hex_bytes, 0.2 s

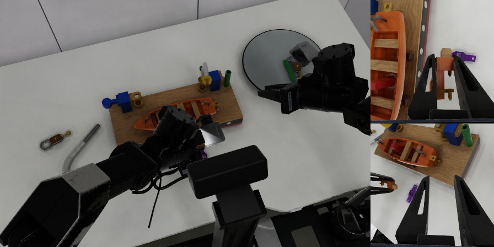R 176 733 448, -71 55 43, 69 41 60, 28. L 31 816 362, 50 73 47, 37 31 -87, 23. Camera 902, 0 89 45, 100 0 0

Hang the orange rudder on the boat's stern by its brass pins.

7D57088CF96680888DB387FF7FE7CB71381C955FFF
